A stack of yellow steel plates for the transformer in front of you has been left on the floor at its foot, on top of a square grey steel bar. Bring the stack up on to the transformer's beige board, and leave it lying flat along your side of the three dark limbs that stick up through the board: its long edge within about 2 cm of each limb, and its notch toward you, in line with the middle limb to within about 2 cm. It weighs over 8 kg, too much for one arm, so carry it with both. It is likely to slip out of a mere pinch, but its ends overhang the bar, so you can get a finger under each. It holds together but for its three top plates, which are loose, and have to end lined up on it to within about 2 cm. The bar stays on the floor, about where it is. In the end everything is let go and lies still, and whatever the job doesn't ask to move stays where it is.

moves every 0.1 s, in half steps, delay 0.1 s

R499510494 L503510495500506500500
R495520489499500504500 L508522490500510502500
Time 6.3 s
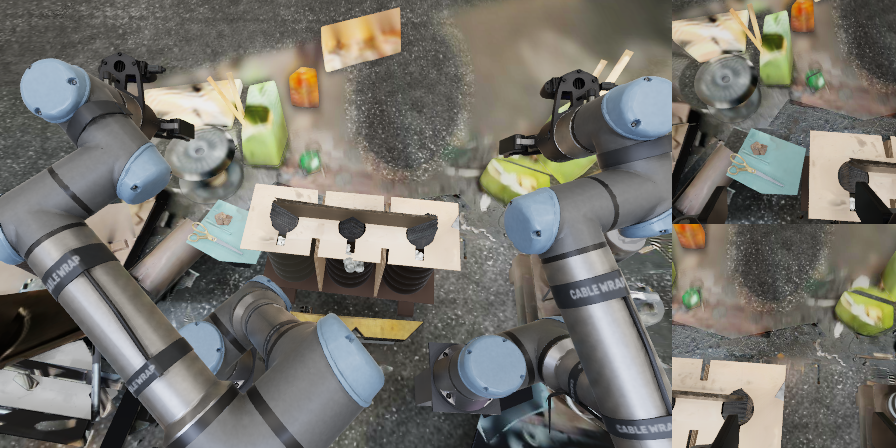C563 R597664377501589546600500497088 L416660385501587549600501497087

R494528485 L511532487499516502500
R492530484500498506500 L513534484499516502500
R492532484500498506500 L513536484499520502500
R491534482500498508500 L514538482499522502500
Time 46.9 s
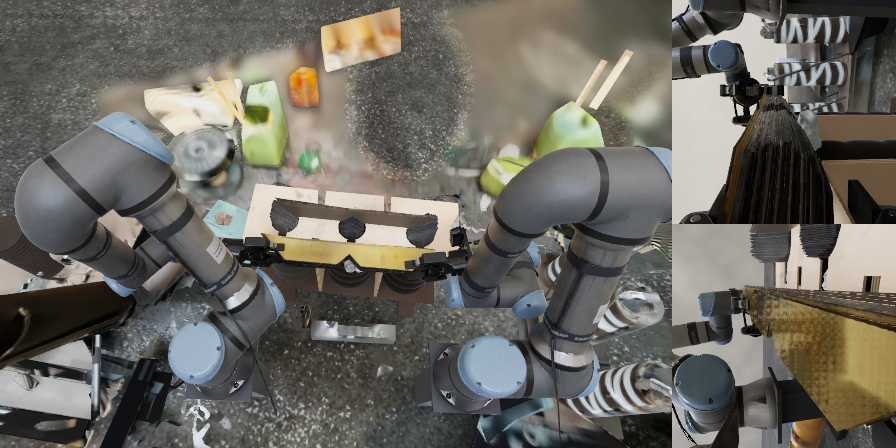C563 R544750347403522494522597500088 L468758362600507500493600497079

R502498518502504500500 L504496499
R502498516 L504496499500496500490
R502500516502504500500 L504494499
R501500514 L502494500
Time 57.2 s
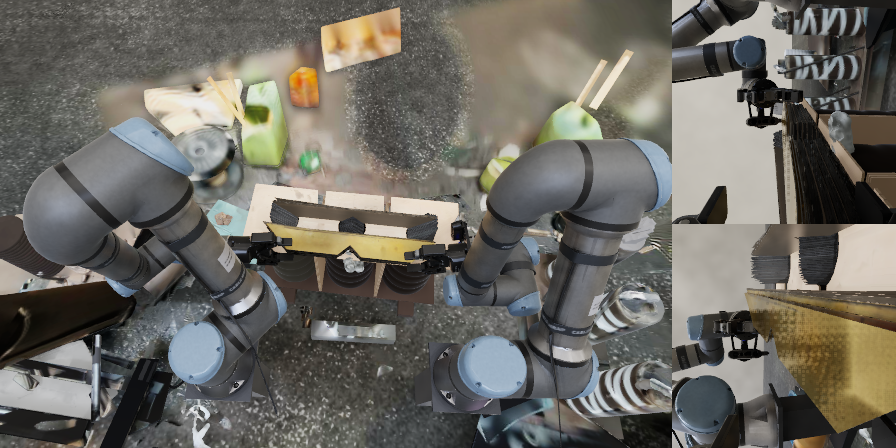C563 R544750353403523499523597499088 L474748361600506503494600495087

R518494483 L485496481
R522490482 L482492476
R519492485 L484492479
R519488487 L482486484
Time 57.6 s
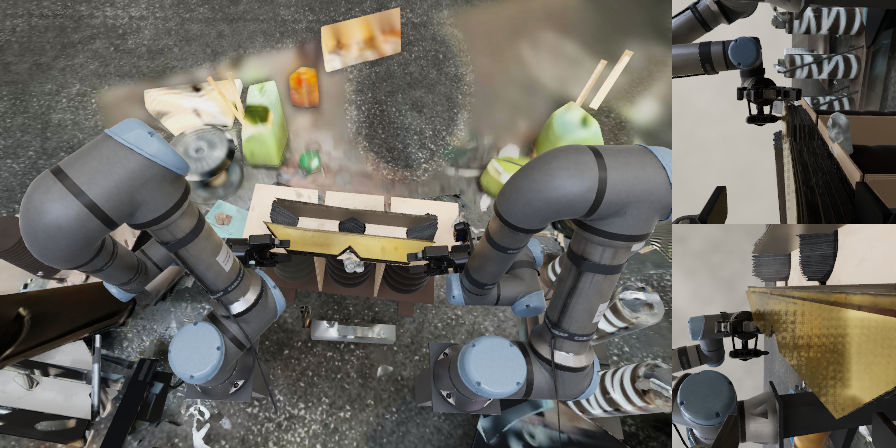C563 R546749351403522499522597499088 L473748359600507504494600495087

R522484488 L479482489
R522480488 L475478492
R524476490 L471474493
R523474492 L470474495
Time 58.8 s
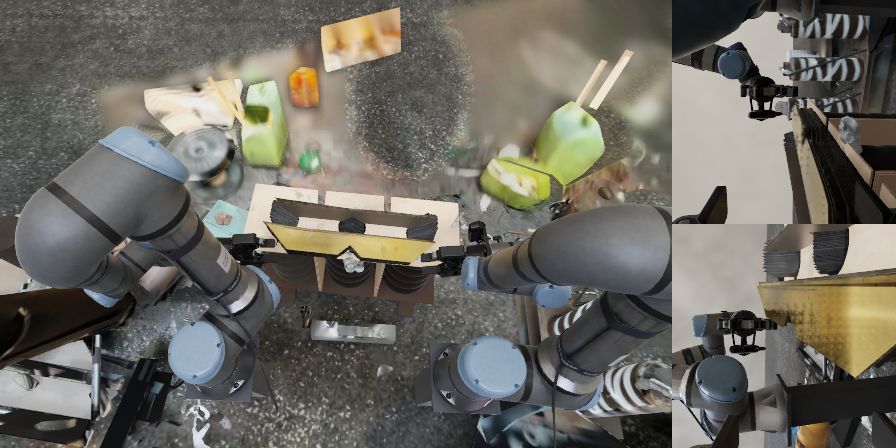C563 R553742348403522499522597499088 L465740357600506504494600495087

hold
hold
hold
hold
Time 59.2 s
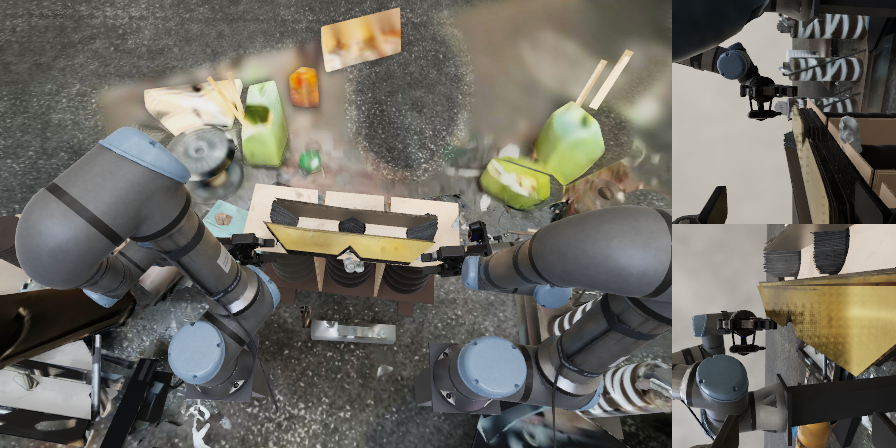C563 R553742348403522499522597499088 L464740357600507504493600496087

hold
hold
hold
hold
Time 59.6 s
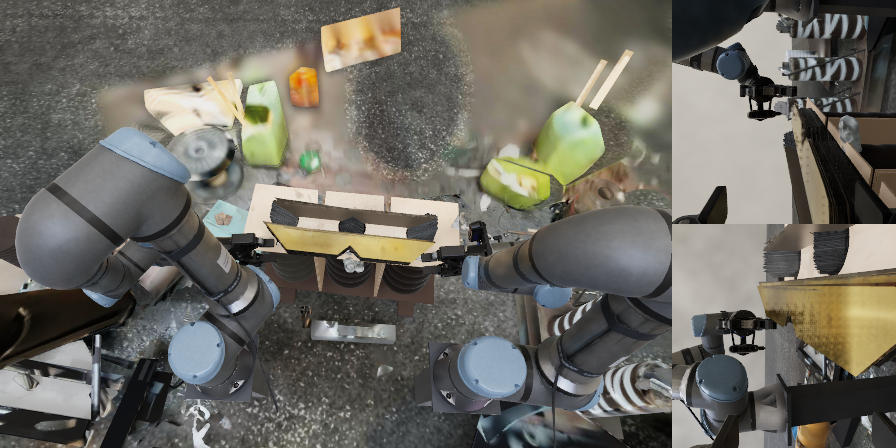C563 R553742348403523499523597499088 L464740357600507504493600496087

hold
hold
hold
hold
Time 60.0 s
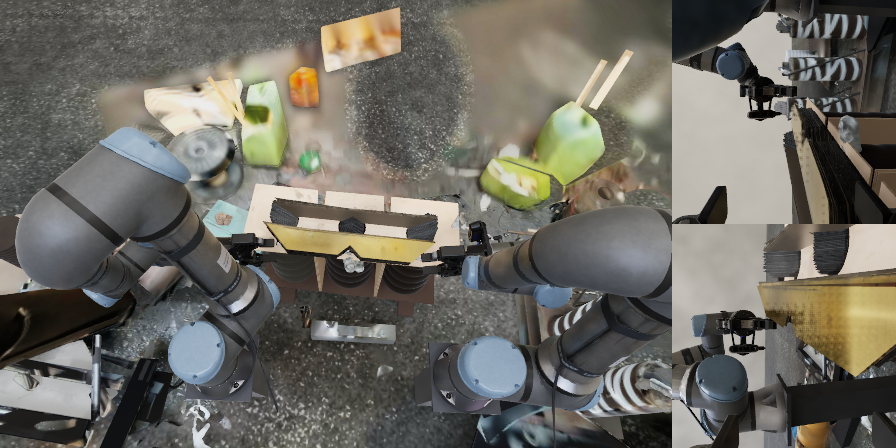C563 R553742348403523499523597499088 L464740357600507504493600496087

hold
hold
hold
hold
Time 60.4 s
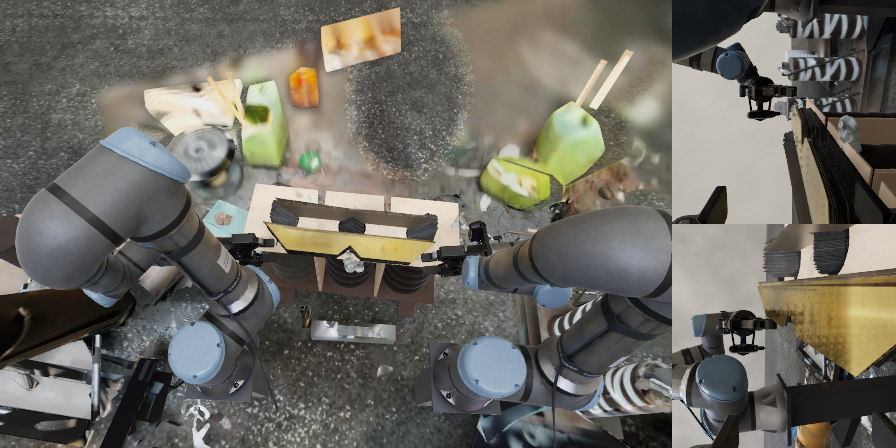C563 R553742348403523499523597499088 L464740357600507504493600496087

done
